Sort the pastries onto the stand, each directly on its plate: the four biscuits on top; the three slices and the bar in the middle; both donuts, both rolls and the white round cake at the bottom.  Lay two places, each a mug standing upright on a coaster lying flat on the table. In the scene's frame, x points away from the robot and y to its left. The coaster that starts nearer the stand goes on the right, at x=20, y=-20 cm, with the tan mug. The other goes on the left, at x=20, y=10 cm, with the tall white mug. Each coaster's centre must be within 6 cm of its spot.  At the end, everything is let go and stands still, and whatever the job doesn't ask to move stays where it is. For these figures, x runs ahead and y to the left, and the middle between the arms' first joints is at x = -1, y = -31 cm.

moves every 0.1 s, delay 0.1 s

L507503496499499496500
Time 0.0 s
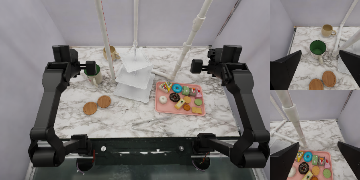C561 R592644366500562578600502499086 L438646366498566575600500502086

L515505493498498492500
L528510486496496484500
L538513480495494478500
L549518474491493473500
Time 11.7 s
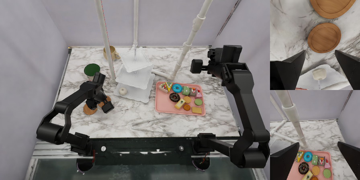C561 R592644366500563578600502499086 L462706343515597521452488587066

L547484463505533501506
L551481463506534499506
L554480462506534499507
L554479462506533499500
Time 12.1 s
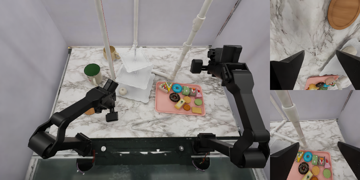C561 R592644366500563578600502499086 L482699329525595519497481598071

L553478462506532498505
L553478462506532497500
L553478462506530496506
L554478464506528496500
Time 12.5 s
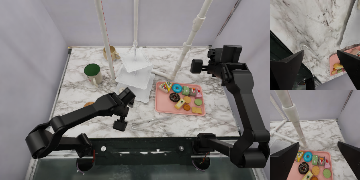C561 R592644366500563578600502499086 L504690314536592514538472588076

L555481473504521496505
L557483482502514495500
L553490499499501494500
L549494512497492493500
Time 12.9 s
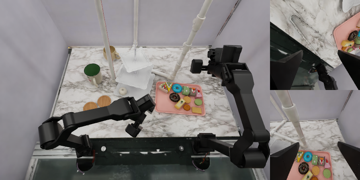C561 R592644366500563578600502499086 L526684306544589508553466578080

L543502532494481493500
L540506544491474493500
L535511554489469492500
L532513557489468492500
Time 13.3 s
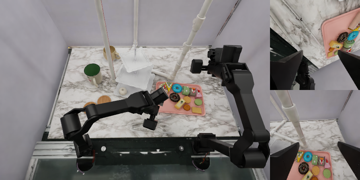C561 R592644366500563578600502499086 L542687322548586515521472594080

L530513559489469491500
L529513558489469491500
L529512556489471491500
L528511554489473491500
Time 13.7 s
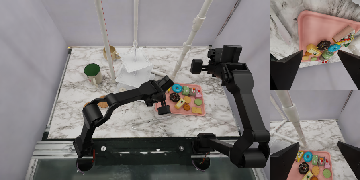C561 R592644366500563578600502499086 L553694346549584524475487596080

L523508545491478492500
L518507537493482493500
L512505524496488495500
L508504516497492497500
